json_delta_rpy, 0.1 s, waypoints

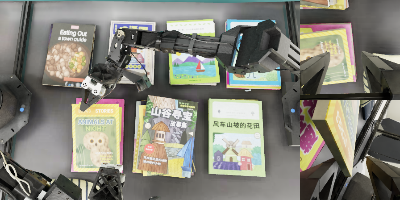R 2 182 89, -75 49 -45, -44 14 89, 34. L -207 94 125, 31 -6 -95, -94 10 -32, 38. Camera -169 0 809, 25 2 -97, 2 -100 -2

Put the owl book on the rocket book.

{"right": {"position": {"x": 2.0, "y": 2.4, "z": -20.0}, "rotation": {"roll": -3.6, "pitch": -1.2, "yaw": -0.4}, "grip": 0.93}, "left": {"position": {"x": 0.6, "y": -19.6, "z": -8.5}, "rotation": {"roll": -0.6, "pitch": -4.0, "yaw": -1.9}, "grip": 0.71}}
